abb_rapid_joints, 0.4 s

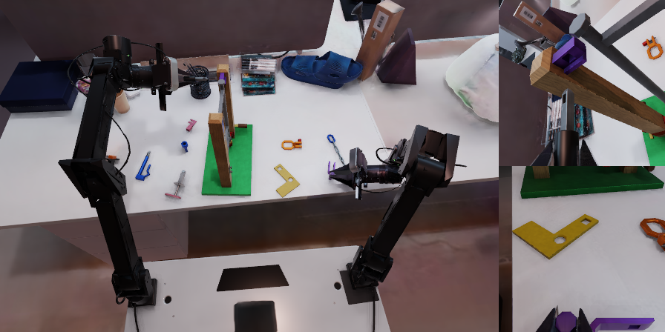R joints -31 117 62 -70 -69 -130, 298 -281 48, 27 91 -32, 96 -28 1, 12. L joints -3 121 132 -61 61 96, 491 135 306, 27 -89 -37, -73 7 -68, 15. Camera -145 8 863, 52 -3 -85, -8 -100 -2
T_ROB_R: MoveAbsJ [-30.6,116.7,61.7,-70.4,-68.9,-130.0], vmax, fine, tool0;
T_ROB_R: g_MoveTo 11.6;
T_ROB_L: MoveAbsJ [-2.9,121.4,132.3,-60.9,60.9,95.5], vmax, fine, tool0;
T_ROB_L: g_MoveTo 14.6;

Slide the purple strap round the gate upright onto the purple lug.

T_ROB_R: MoveAbsJ [-31.7,116.3,62.9,-74.6,-67.4,-132.9], vmax, fine, tool0;
T_ROB_R: g_MoveTo 0.0;
T_ROB_L: g_MoveTo 0.0;
